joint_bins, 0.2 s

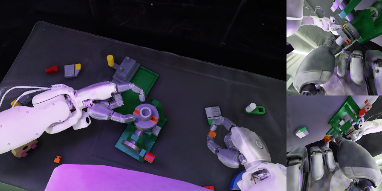R joints 42 -73 20 120 -87 -19 -23, 398 -139 127, 24 67 -70, -94 34 0, 12, tips -40 -84 195, -38 -102 196, -21 -75 99, -2 -79 92, 15 -87 82. L joints 47 -58 19 95 -67 -2 29, 401 76 185, -19 -95 -27, 98 -20 0, 46, tips -51 70 199, -49 126 200, -20 75 102, 0 77 96, 19 83 84. Camera 187 3 796, 38 9 -92, 24 -97 0

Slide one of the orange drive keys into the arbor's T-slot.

130 133 128 131 125 130 121 0 128 128 128 128 128 128 128 128 128 128 128 128 128 128 128 128 128 128 128 128 128 128 126 128 128 128 128 128 128 128 128 128 128 128 128 128 128 128
